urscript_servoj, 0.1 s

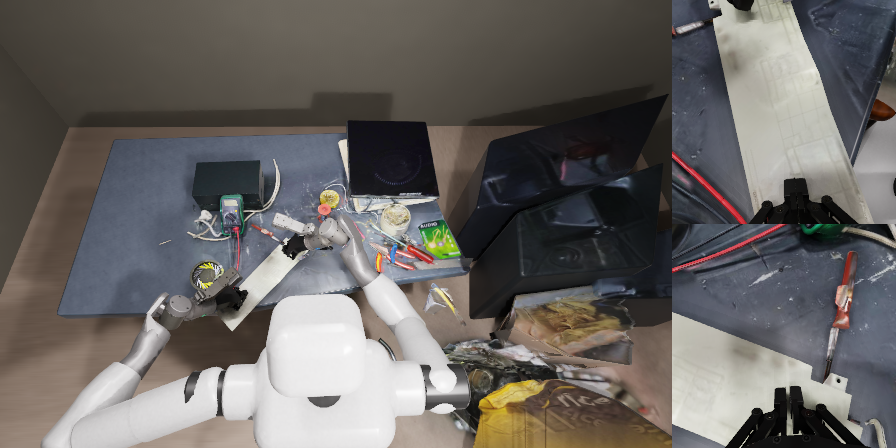R joints 37 0 -37 -76 -22 50 63, 470 129 45, 16 64 -75, 96 -27 -2, 4. L joints 52 70 -25 -123 -42 23 -30, 325 248 30, 44 -56 -70, -79 -62 0, 0. Camera -86 -1 1211, 49 -3 -87, -3 -100 2
servoj([0.6494, 0.0006, -0.6478, -1.3351, -0.3773, 0.8764, 1.0989]) # right
rq_move(242) # right
servoj([0.9060, 1.2182, -0.4355, -2.1389, -0.7353, 0.4091, -0.5224]) # left
rq_move(255) # left

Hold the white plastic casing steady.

servoj([0.6665, 0.0223, -0.6892, -1.3091, -0.3283, 0.8641, 1.0569]) # right
rq_move(246) # right
servoj([0.9051, 1.2223, -0.4319, -2.1364, -0.7375, 0.4140, -0.5212]) # left
